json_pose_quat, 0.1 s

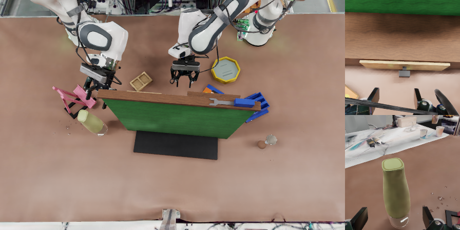R 513 -330 196, 72 -40 -57, -49 -87 -1, 85. L 375 71 107, 50 -5 -87, -7 -100 2, 56. Camera 870 30 1042, -34 -1 -94, 0 100 -2
{"right": {"position": [0.513, -0.330, 0.196], "rotation": [0.115, 0.857, -0.227, 0.448], "gripper": 0.085}, "left": {"position": [0.375, 0.071, 0.107], "rotation": [0.018, 0.965, -0.034, 0.258], "gripper": 0.056}}

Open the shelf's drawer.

{"right": {"position": [0.515, -0.329, 0.194]}, "left": {"position": [0.384, 0.063, 0.088], "rotation": [0.009, 0.965, -0.037, 0.259], "gripper": 0.057}}
